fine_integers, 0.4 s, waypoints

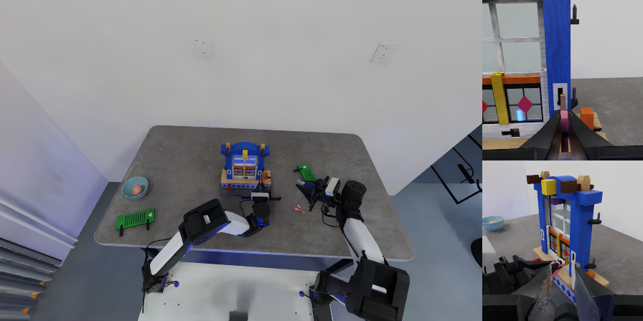R 326 -214 242, 54 83 -14, 84 -55 -3, 17. L 393 -74 136, 100 1 1, 1 -100 0, 6. Camera -105 -5 890, 64 3 -77, 5 -100 1
32593,-21364,24229,-17502,-9174,-15010,1711,39263,-7432,13589,-22082,-128,-22235,571

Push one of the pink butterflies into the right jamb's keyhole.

32600,-21361,24209,-17502,-9182,-15017,1776,39373,-7332,13411,-22077,-231,-22214,0
